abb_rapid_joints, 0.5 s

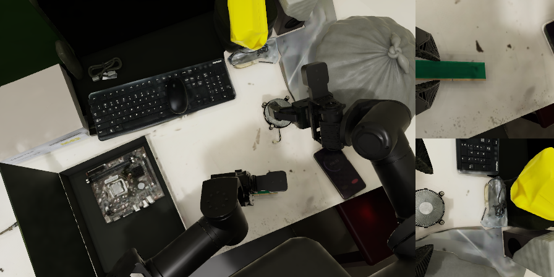R joints 17 -22 -15 -126 -61 68 -40, 377 -344 178, 56 -12 -82, -22 -98 0, 95. L joints -26 5 -82 -85 -33 49 -59, 213 -145 37, -11 -28 -95, -92 40 0, 30. Camera 198 3 1117, 19 -10 -98, -47 -88 0
T_ROB_R: MoveAbsJ [16.5,-21.8,-15.0,-126.5,-61.4,68.4,-40.1], vmax, fine, tool0;
T_ROB_R: g_MoveTo 94.6;
T_ROB_L: MoveAbsJ [-26.4,5.0,-81.9,-85.0,-33.1,49.0,-58.6], vmax, fine, tool0;
T_ROB_L: g_MoveTo 29.9;

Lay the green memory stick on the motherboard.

T_ROB_R: MoveAbsJ [17.1,-22.3,-13.0,-124.5,-58.2,65.0,-37.5], vmax, fine, tool0;
T_ROB_R: g_MoveTo 94.5;
T_ROB_L: MoveAbsJ [-28.5,5.8,-83.8,-88.8,-31.3,52.4,-59.2], vmax, fine, tool0;
T_ROB_L: g_MoveTo 17.5;
